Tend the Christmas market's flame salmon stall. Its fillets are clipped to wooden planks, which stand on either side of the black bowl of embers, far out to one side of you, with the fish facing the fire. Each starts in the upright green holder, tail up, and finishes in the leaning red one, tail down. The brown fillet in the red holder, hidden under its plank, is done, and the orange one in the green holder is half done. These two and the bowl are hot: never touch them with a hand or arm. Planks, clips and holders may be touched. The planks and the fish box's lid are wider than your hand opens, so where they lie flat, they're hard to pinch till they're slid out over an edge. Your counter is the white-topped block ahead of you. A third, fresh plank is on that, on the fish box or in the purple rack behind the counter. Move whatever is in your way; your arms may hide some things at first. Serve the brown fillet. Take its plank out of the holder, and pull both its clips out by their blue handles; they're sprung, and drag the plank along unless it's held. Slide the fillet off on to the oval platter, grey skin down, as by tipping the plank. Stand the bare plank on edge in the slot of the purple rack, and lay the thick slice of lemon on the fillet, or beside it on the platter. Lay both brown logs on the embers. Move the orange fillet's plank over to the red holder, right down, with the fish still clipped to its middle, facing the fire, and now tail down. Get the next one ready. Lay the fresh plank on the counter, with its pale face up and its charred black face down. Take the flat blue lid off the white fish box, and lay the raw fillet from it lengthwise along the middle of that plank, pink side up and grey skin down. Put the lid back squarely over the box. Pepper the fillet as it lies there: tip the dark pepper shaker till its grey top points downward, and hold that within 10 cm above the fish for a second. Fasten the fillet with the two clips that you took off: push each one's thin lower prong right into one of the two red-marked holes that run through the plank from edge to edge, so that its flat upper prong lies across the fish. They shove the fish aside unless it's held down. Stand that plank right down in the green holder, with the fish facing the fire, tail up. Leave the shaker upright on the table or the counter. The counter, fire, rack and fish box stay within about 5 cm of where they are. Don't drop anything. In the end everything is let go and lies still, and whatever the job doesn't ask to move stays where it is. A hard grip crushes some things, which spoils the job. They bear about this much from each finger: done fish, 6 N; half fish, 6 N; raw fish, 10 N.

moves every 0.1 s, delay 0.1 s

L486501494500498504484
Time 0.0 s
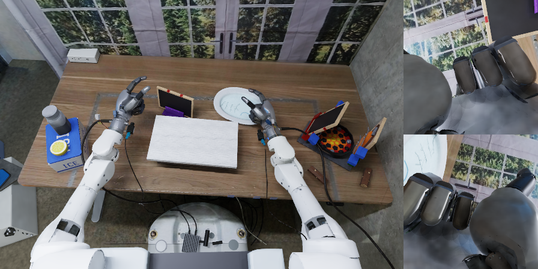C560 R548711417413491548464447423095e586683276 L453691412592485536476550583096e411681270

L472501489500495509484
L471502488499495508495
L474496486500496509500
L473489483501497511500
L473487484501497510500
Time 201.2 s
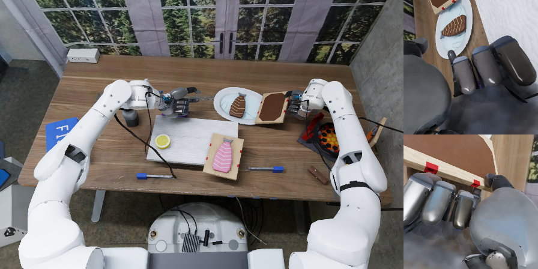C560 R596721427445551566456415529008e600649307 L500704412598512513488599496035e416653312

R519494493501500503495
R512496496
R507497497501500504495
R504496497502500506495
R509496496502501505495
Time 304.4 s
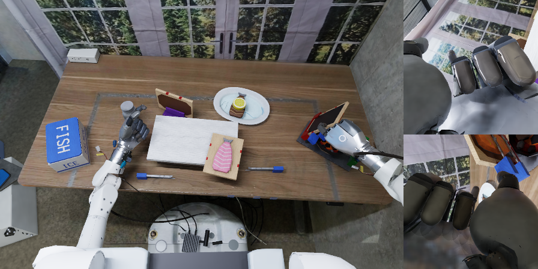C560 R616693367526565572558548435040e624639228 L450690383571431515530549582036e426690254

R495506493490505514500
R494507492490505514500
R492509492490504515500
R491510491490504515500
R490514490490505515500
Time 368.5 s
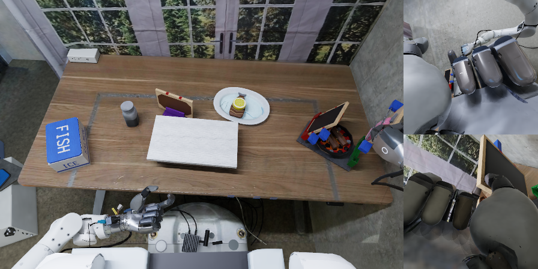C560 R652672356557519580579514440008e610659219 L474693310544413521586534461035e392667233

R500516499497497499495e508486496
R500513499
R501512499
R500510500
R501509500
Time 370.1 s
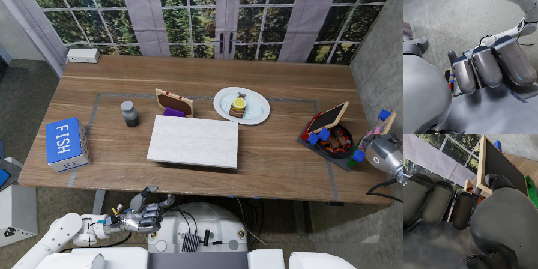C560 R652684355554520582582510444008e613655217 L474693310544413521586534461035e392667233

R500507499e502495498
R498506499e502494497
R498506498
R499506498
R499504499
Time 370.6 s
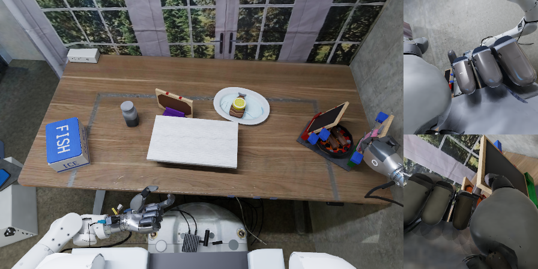C560 R652687355553521582582511444008e613654216 L474693310544413521586534461035e392667233

R500506500498500501495
R501508502497500502495
R501507502
R501507501e504494501
R500508501e504494501
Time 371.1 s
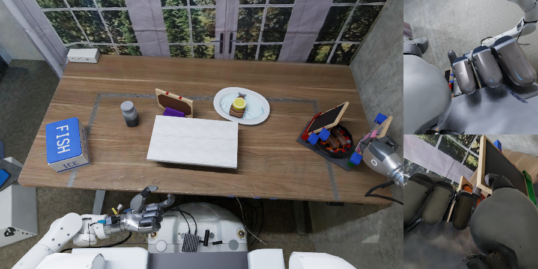C560 R652689355553523582582511444008e614653217 L474693310544413521586534461035e392667233

R500508500
R500508500
R501507501499500501495
R501507502
R500507502
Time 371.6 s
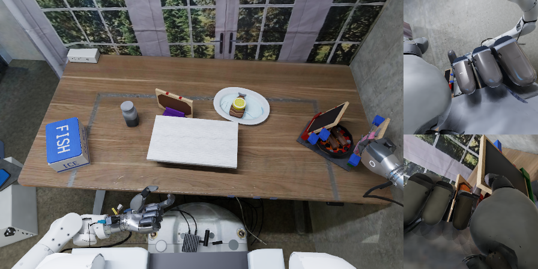C560 R653692356553524581582511444008e615652218 L474693310544413521586534461035e392667233

R500507502
R500505501
R500502501e503495501
R500502501e503495501
R500502500
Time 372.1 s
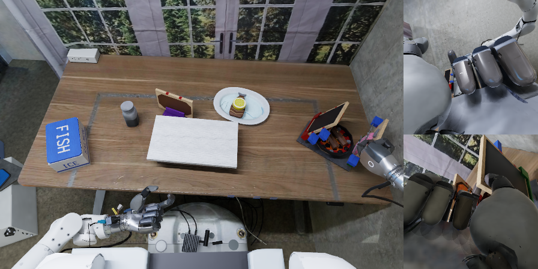C560 R653694356553524581582511444008e615652219 L474693310544413521586534461035e392667233

R500502500
R500502500
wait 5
R499501499499500500531
R499501499499500500531
R500501499500500500518
R500498501
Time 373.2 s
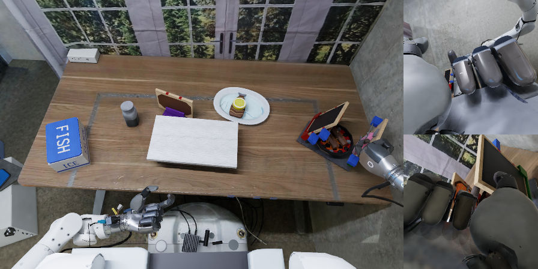C560 R653695356553525581582511444032e615651219 L474693310544413521586534461036e392667233

hold
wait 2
R492495488
R485492478
R485493475
R492495485
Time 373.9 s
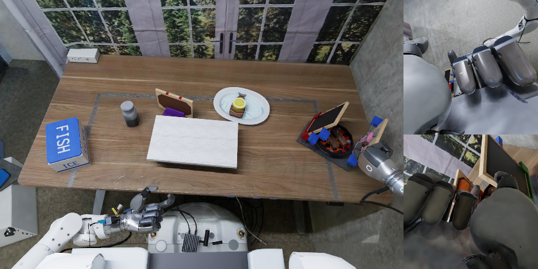C560 R649693351553524582582511444033e613651213 L474693310544413521586534461036e392667233

R489486482
R482477473
R488483480
R497494492
hold
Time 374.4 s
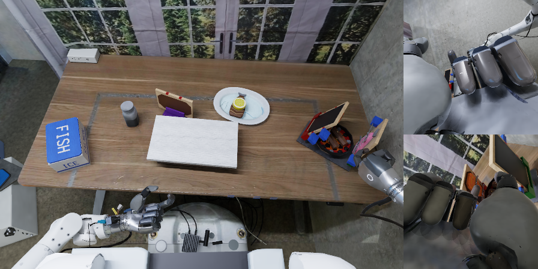C560 R643687342553524582582511444033e609647203 L474693310544413521586534461036e392667233

hold
hold
hold
hold
hold
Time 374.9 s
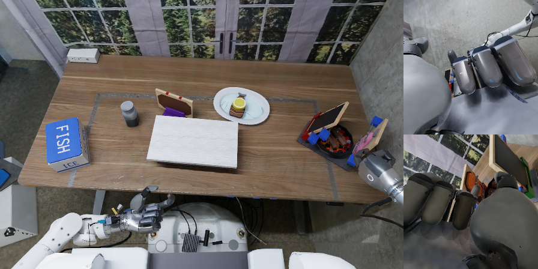C560 R643687342553524581582511444033e609647203 L474693310544413521586534461036e392667233

hold
hold
hold
hold
hold
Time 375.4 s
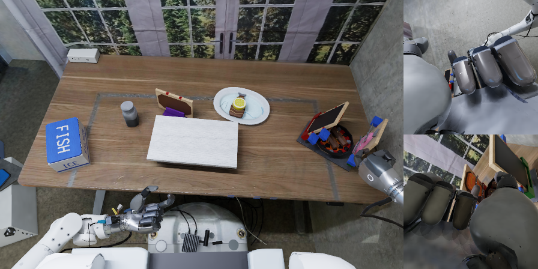C560 R643687342553525581582511444033e609647203 L474693310544413521586534461036e392667233

hold
hold
hold
hold
hold
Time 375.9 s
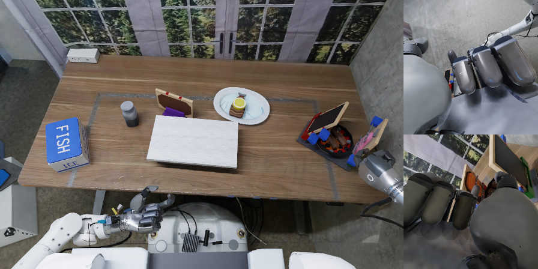C560 R643687342553525581582511444033e609647203 L474693310544413521586534461036e392667233

done
